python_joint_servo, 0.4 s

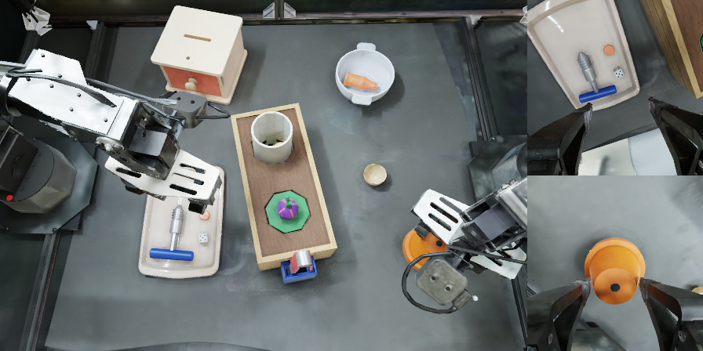R joints 31 -15 44 0 59 -18, -127 -262 86, -1 2 -100, 63 77 1, 50. L joints -12 -6 19 0 72 -85, -79 149 158, -2 -7 -100, -31 -95 7, 57. Camera -249 1 696, 37 4 -93, 2 -100 -4
right.servo_j([0.544, -0.263, 0.766, -0.008, 1.031, -0.314])
right.gripper.move(0.050)
left.servo_j([-0.216, -0.097, 0.336, -0.003, 1.259, -1.492])
left.gripper.move(0.057)

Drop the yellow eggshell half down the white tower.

right.servo_j([0.541, -0.249, 0.765, -0.007, 1.032, -0.308])
right.gripper.move(0.030)
left.servo_j([-0.103, 0.113, -0.102, 0.030, 1.337, -0.985])
left.gripper.move(0.058)
